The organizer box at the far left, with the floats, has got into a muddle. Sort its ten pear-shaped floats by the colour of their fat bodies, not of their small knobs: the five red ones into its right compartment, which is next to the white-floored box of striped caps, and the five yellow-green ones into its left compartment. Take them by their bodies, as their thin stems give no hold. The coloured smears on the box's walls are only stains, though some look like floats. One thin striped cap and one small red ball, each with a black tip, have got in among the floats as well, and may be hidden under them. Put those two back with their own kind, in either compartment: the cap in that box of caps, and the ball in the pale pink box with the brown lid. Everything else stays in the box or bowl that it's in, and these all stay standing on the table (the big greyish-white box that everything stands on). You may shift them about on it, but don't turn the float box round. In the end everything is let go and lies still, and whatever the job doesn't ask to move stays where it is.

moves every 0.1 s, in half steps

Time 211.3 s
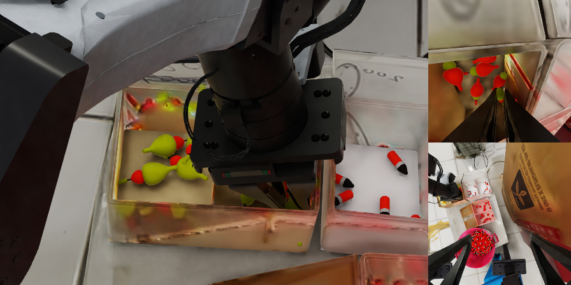C554 R563597307515589543595498470098 L525667363529596495595470491014

L488490491495500507500
L488490491497500505500
L488490491497500505500
L491490495
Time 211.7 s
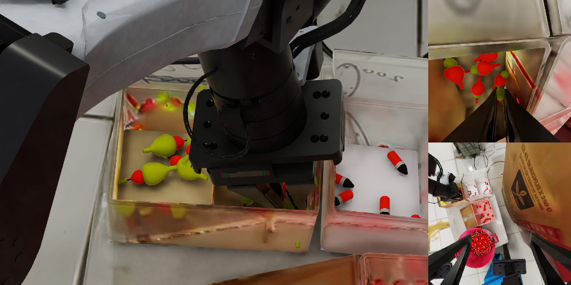C554 R563597307515589543595498470098 L524667362528596494596472492014

L492490496
L496490501
L503490508
L507490509505500496500
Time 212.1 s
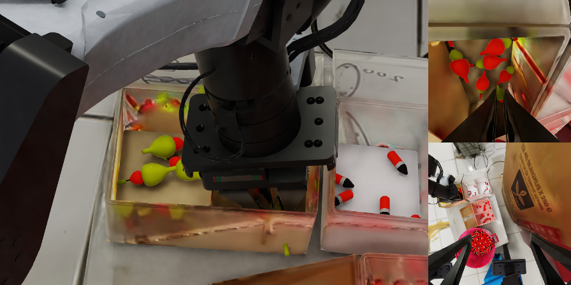C554 R563597307515589543595498470098 L523667360525597492596475492014

L507490509505500496500
L507490509505500496500
L509490511505500496500
L509492511505500496500
L509492511506500495500
L510492510506500495514
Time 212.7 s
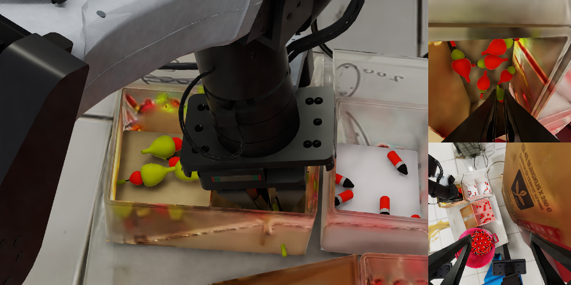C554 R563597307515589543595498470098 L522667360524597491597476492015

L510494510506500495512
L509500508506500495508
L507506505505500496500
L504508502
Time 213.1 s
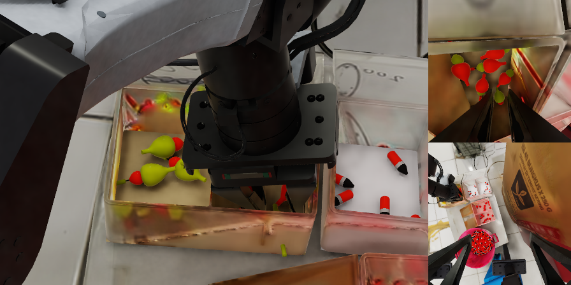C554 R563597307515589543595498470098 L523667361525597493596475492025

L502512496
L501514494
L499514493
L501512494
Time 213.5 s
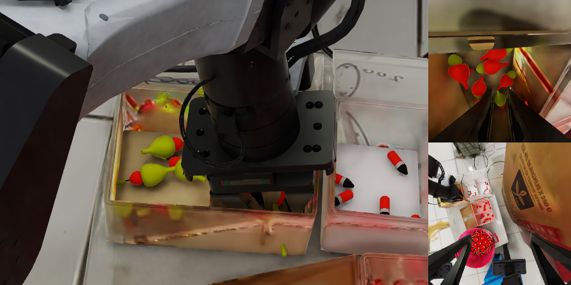C554 R563597307515589543595498470098 L523669361525597493596475492025

L499508496
L501508494
L499508496500500497495
L499508496500500497495
L502508496500500497493
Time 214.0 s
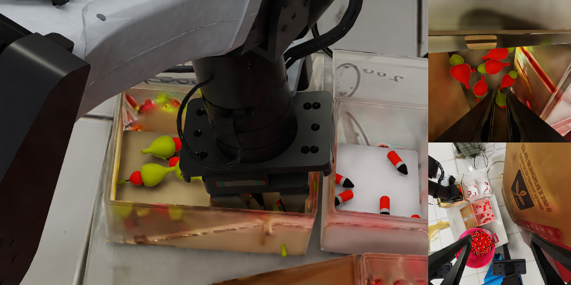C554 R563597307515589543595498470098 L522669361525597494596475492021

L503508495499500498493
L505506496499500498493
L505506496499500498493
L505506496499500498494
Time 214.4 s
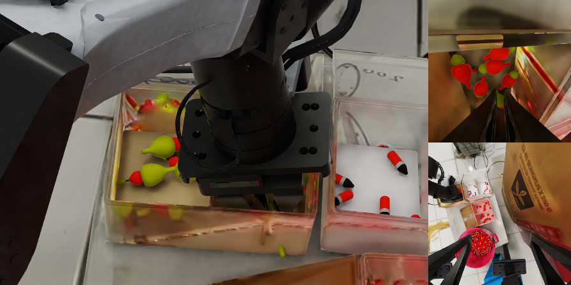C554 R563597307515589543595498470098 L522669361525597494596475492015

L505506496499500498495
L505506496499500498495
L505504496499500498506
L505506496
L505506496
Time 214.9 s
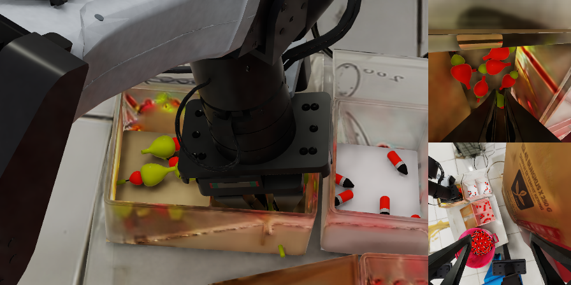C554 R563597307515589543595498470098 L522669361525597494596475492015

L505506496
L505506496
L505506496
L505506496
L505506496
L505506496
L505504496
L503506495
L505506496
L505506496
L502494496
L498484497
L493462498
L486440498
L480412500
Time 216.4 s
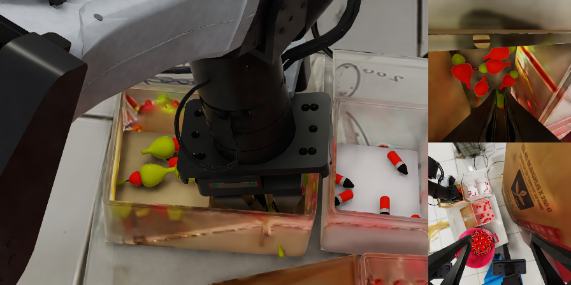C554 R563597307515589543595498470098 L522668361524597494597475492015

L475384504
L475382504
L475388504
L479414499
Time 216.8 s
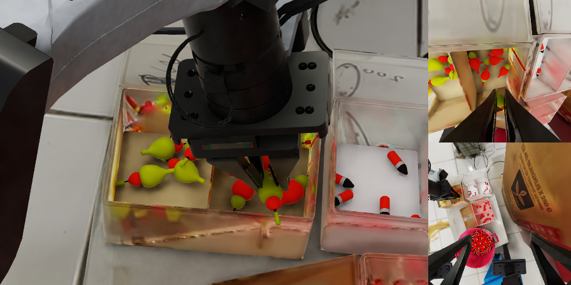C554 R563597307515589543595498470098 L520658362525597494596475491015

L485438497
L489452496
L490452500
L492452503
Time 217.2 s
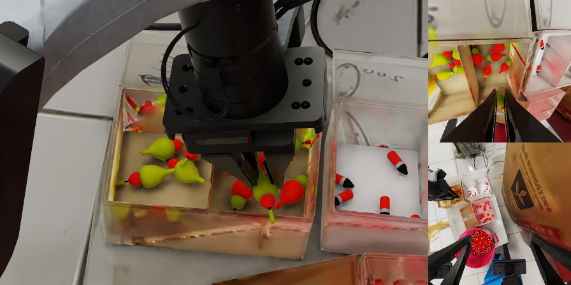C554 R563597307515589543595498470098 L519657361524597492597476491015

L494452505
L495456507505500496500
L498466504
L498482501
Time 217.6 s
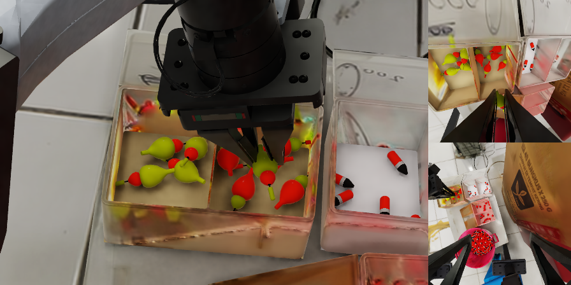C554 R563597307515589543595498470098 L519651362526596494596474491015

hold
L499508498
L500508500
L501508502
L501508502
L501508502
L501508502
L501508502
L501508502
L501508502
L484500502499500506500
L470494504501498512500
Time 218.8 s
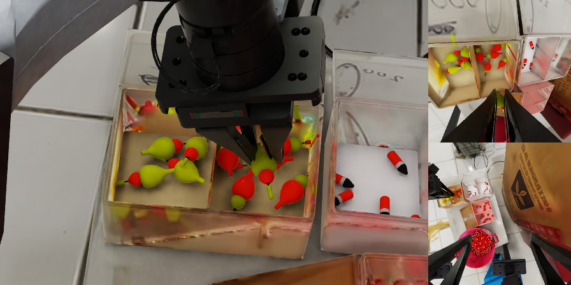C554 R563597307515589543595498470098 L518650362525597494596474491015

L440492504502498522500
L414492507504498530500
L412490505505498532500
L418512503507498535500
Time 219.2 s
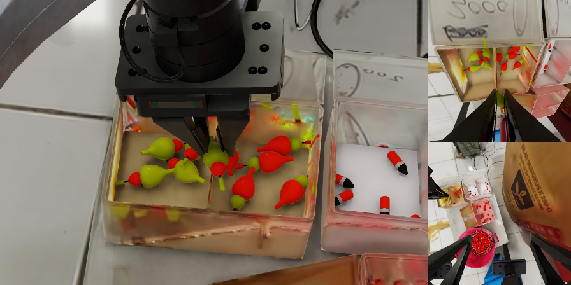C554 R563597307515589543595498470098 L509651363515599495598484492015

L432534498508500537500
L442542495506500533500
L463544501507500522500
L481538508510500513500
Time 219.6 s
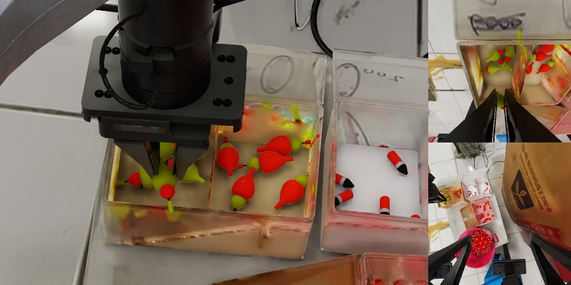C554 R563597307515589543595498470098 L501658363502600495600498493015

L489540506507500509500
L494526505507500505500
L497524505507500505500
L496526501504500505500
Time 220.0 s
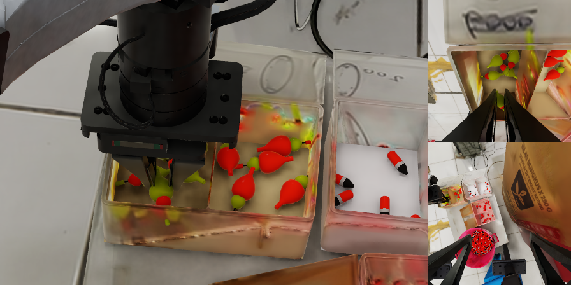C554 R563597307515589543595498470098 L501662363501600497600498493015

L493526498502500506500
L493524498
L492526496502500506500
L492528496501500507500
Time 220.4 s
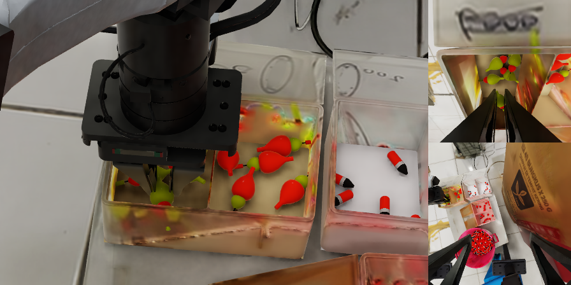C554 R563597307515589543595498470098 L501665364502600498600498493015

L491526495501500507500
L492522496501500507500
L492524493499500506500
L492522493498500507514
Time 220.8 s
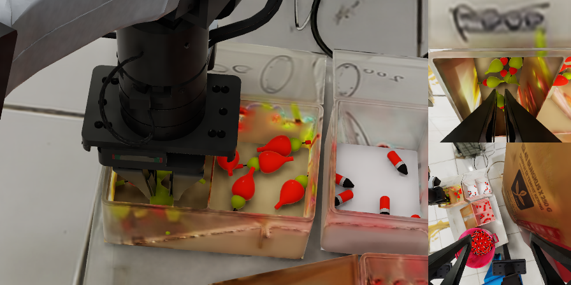C554 R563597307515589543595498470098 L501666364502600499600498493016

L492520493498500507510
L491518492498500507505
L491516492498500507500
L491518492498500507500
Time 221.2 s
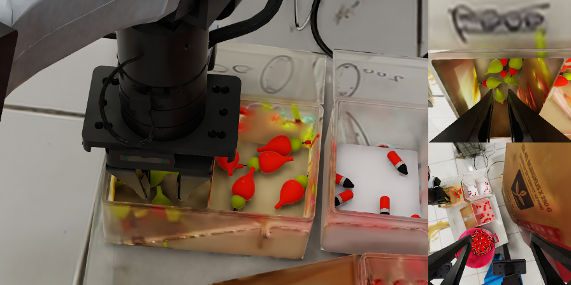C554 R563597307515589543595498470098 L501666364502600499600498493025

L491518492498500507500
L491516492498500507500
L495512494
L498508497
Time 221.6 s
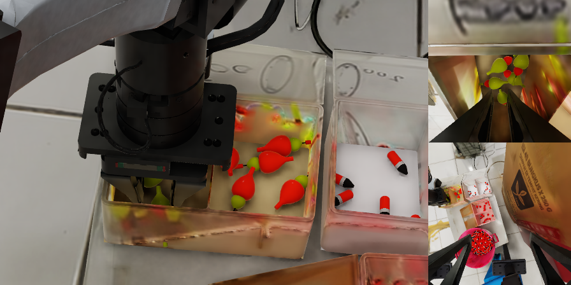C554 R563597307515589543595498470098 L500668363500600498600500493025

L500506497
hold
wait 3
L500482500
L500466500
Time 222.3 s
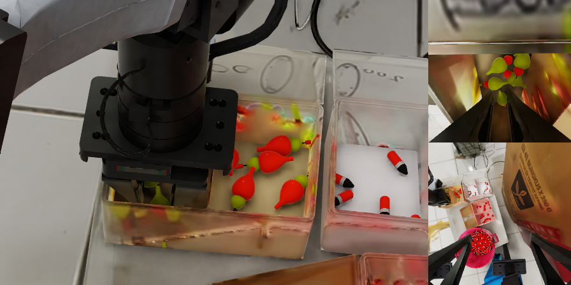C554 R563597307515589543595498470098 L500668363499600498600501492025

L500428500
L502392503
L509370493510506497505
L511364476516514495505
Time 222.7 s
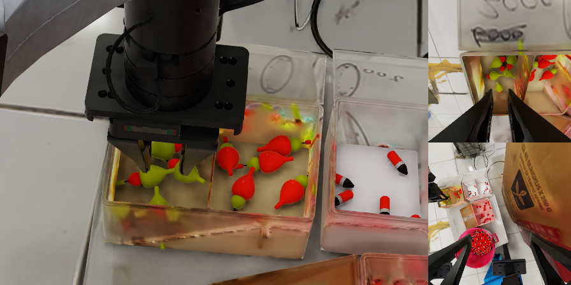C554 R563597307515589543595498470098 L501658364499600500600501491027

L512394457519520495524
L516414459523520494522
L512444467522518495512
L513462484522516495500
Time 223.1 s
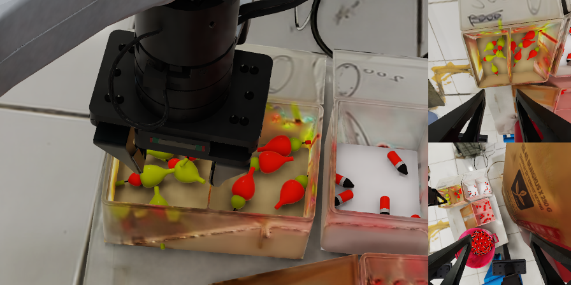C554 R563597307515589543595498470098 L503649356500600506598501482049

L513468497521514494500
L511464504519510492500
L514460504523512490510
L514458502525512490510
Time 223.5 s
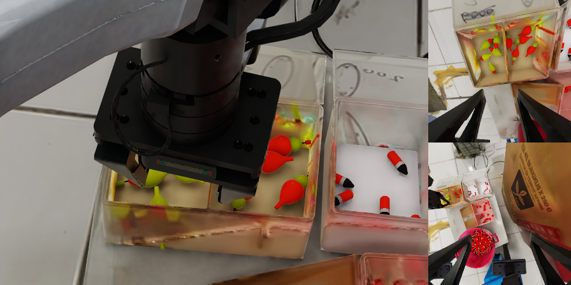C554 R563597307515589543595498470098 L504650354500599510597502478056

L514460499527514492506
L515460503524512491500
L511460511518508491500
L507462515515504490500
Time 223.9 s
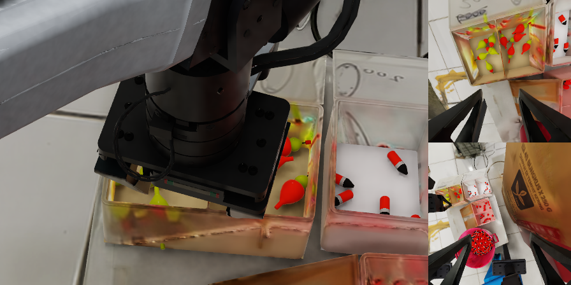C554 R563597307515589543595498470098 L506649353502599515596503473059

L506464513512504493500
L503464510512502493500
L502462509511502494500
L502466509511502494500
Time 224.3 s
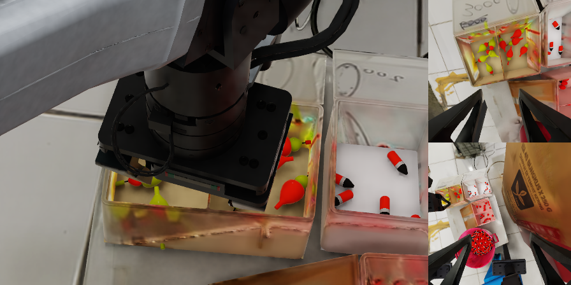C554 R563597307515589543595498470098 L506647353504598519596502473059

L501478507506502495500
L501492504
hold
hold
